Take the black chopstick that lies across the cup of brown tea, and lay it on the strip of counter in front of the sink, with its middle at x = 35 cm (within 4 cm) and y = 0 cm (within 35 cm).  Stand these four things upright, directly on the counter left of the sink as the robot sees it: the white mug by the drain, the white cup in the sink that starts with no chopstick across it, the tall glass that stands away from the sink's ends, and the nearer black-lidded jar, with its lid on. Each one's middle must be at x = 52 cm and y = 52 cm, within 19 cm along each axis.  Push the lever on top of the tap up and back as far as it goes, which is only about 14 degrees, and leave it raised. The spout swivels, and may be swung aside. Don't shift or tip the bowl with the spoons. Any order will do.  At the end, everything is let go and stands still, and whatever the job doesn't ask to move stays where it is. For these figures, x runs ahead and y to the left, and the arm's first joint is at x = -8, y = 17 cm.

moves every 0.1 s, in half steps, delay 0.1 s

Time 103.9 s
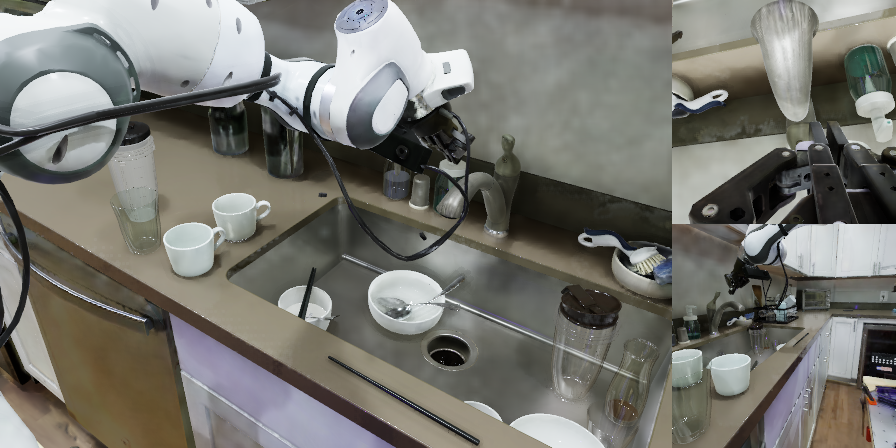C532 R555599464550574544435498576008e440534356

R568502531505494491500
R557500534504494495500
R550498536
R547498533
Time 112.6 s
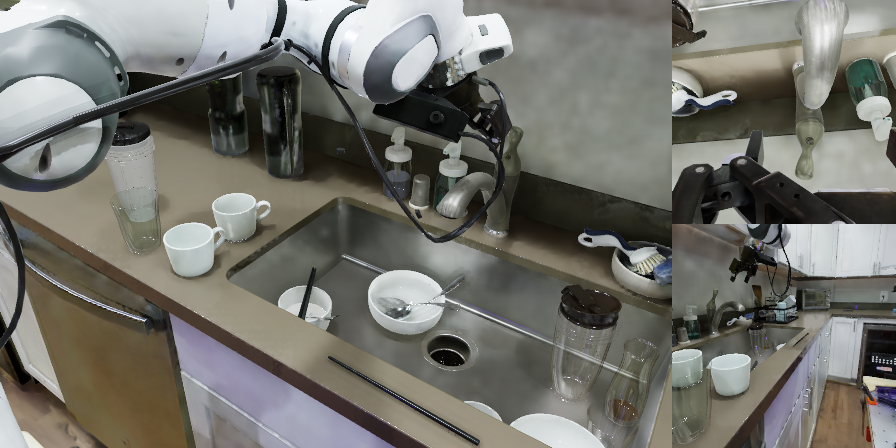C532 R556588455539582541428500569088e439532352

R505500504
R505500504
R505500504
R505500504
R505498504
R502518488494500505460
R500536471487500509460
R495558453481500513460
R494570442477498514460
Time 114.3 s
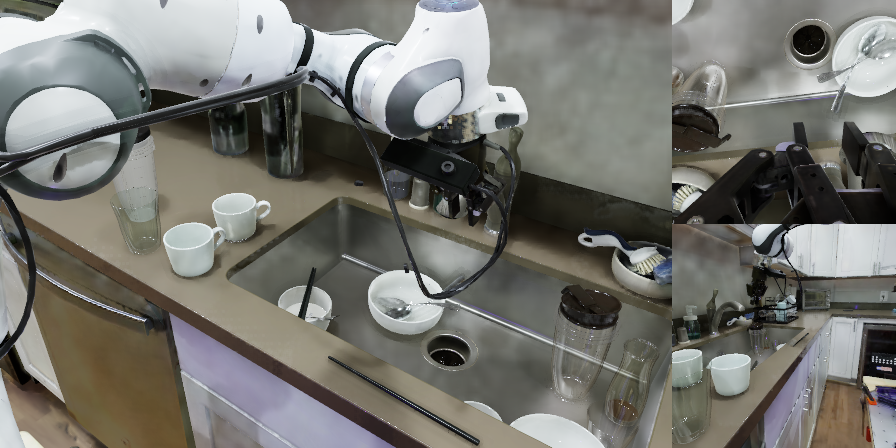C532 R553614436520596519428501569032e444534353

R509582440470496516500
R515582442471498514500
R517582444469498514500
R518582447468496516500
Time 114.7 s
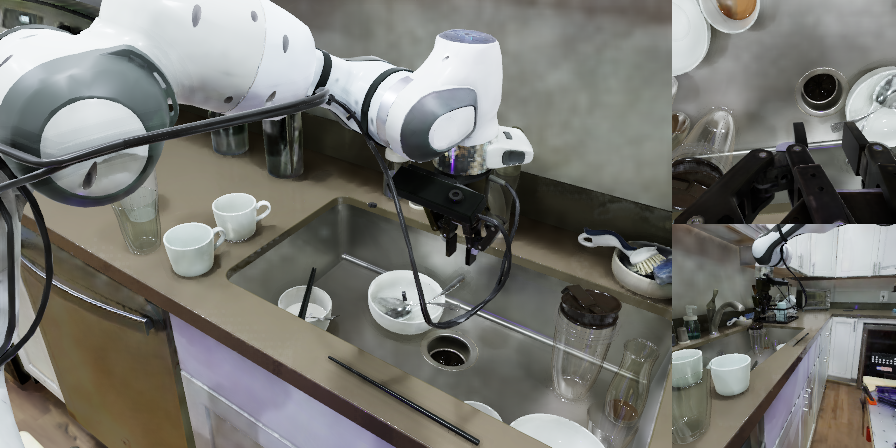C532 R552627427510599507428503569032e448537356

R517582449468496516500
R519582451468496516500
R521584452471496514500
R520584454471496514500
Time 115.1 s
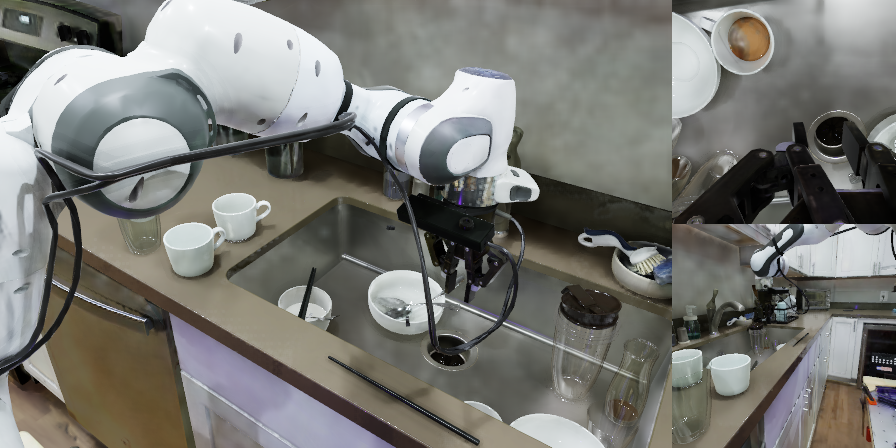C532 R551640421501600494427504568032e454542360

R520584454471496514500
R520584454471496514500
R519582456471496514500
R519582458471496512500
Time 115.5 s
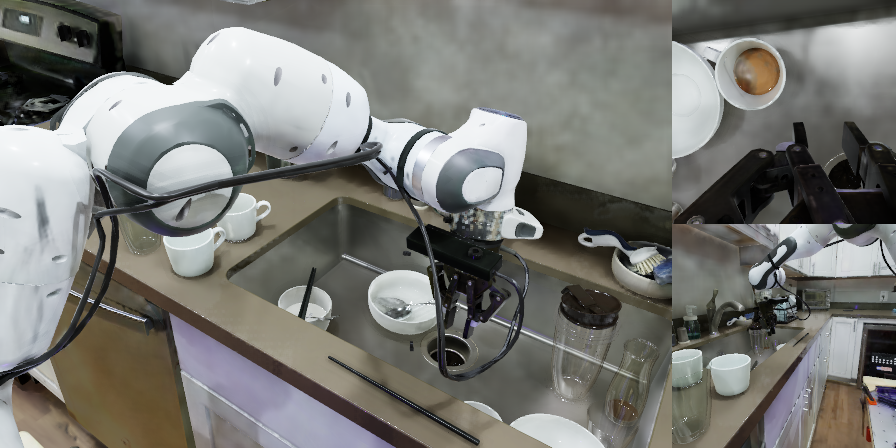C532 R551654415491598483426505567032e461550364

R518576461474496509500
R519566466477496506500
R517552470482496505500
R516532475485496502500
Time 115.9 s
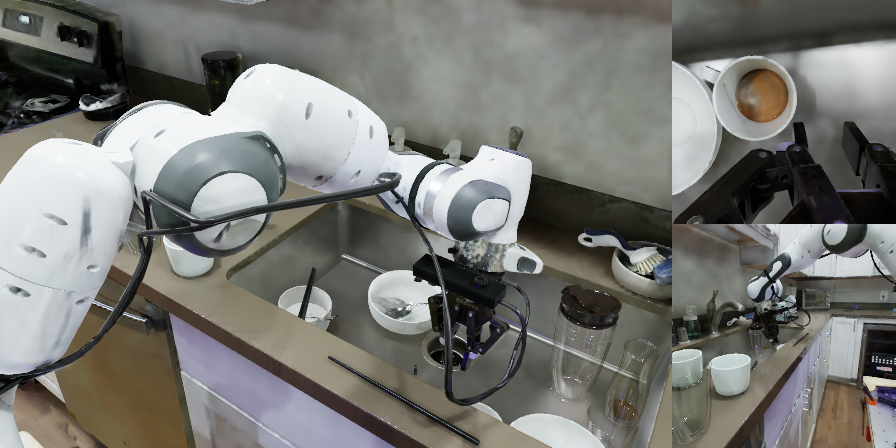C532 R551667410485595474425506566032e466557368

R515522477487496500500
R515516479490496499500
R513512479490496497500
R513512479492496498500
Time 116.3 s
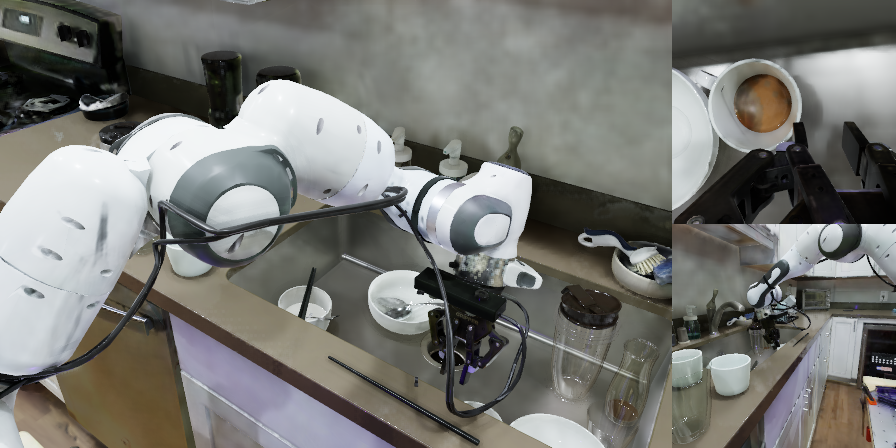C532 R551672409483594471425507566032e468561370

R514506481493496496500
R514508481493496496500
R514510481493496496500
R512514481493496494500
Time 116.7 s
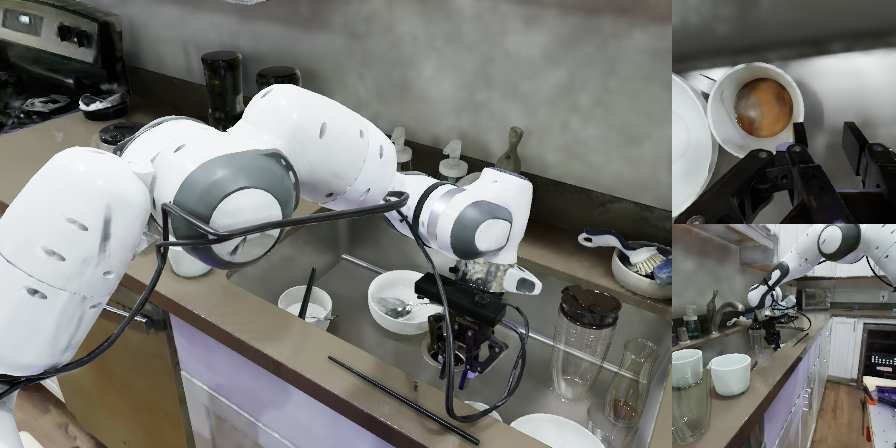C532 R550674408482594471425506566032e469562370

R514514481495496494500
R513510483495496494500
R515506486495496494500
R514502488495496494500
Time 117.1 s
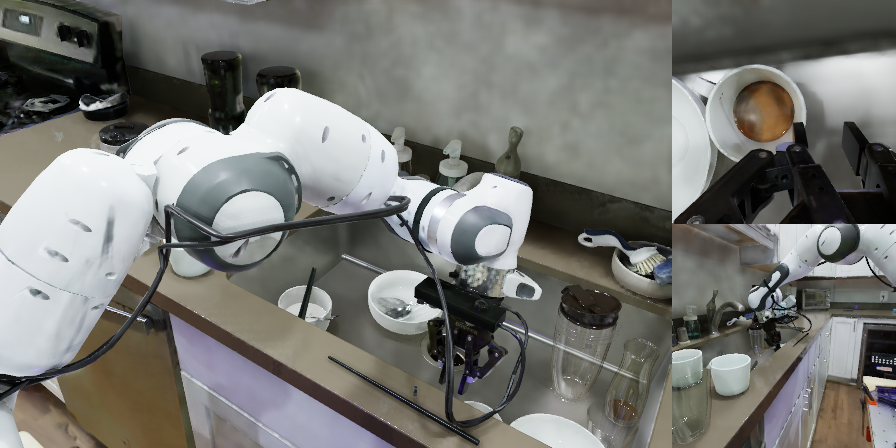C532 R550676407481594470426506566032e469562370

R514500488496496493500
R514500489496496493500
R514500489496496493500
R509500490495496494500
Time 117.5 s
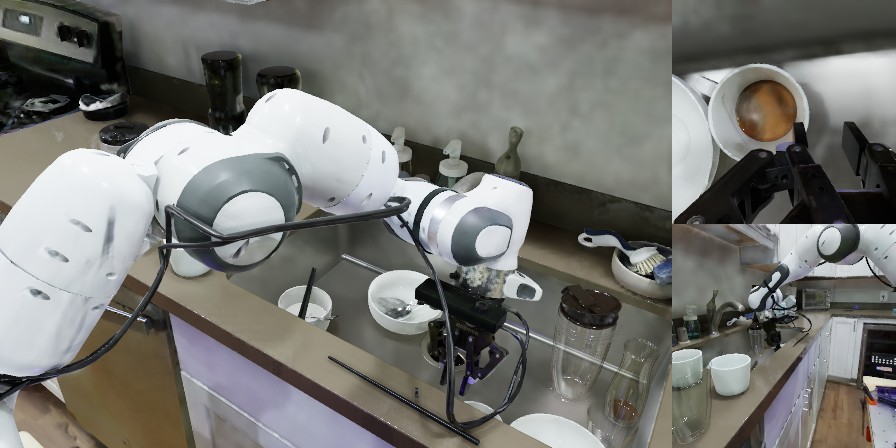C532 R551676406482594470425507566032e469562370

R506498493
R501498496
hold
hold
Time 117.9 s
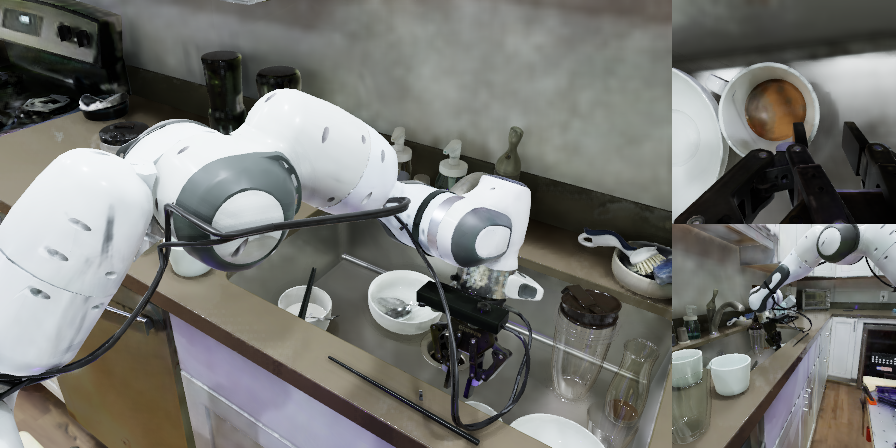C532 R552676405485594468424510565032e469562370

hold
hold
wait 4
R495514494
R493532488
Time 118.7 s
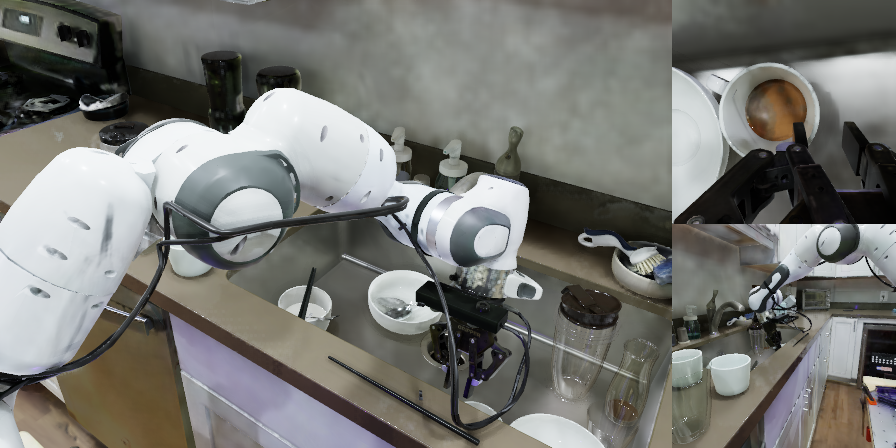C532 R552676405485593468424510565032e469562370

R492550483
R491560481
R495558482
R496556484
